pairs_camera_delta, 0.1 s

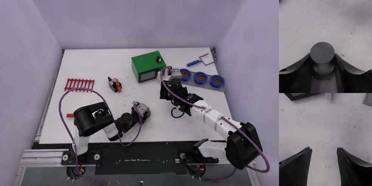R 145 -8 939, -18 -38 91, 98 -5 17, 45. L 39 103 990, 69 -53 50, 72 60 -35, 37. Camera 941, 0 -51 -86

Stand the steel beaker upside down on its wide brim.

R: position x=-48 y=-12 z=-6 rotation rx=-1.0 ry=-2.7 rz=-9.3 grip=-1 | L: position x=+2 y=+0 z=+1 rotation rx=+0.0 ry=-0.1 rz=+0.0 grip=+25
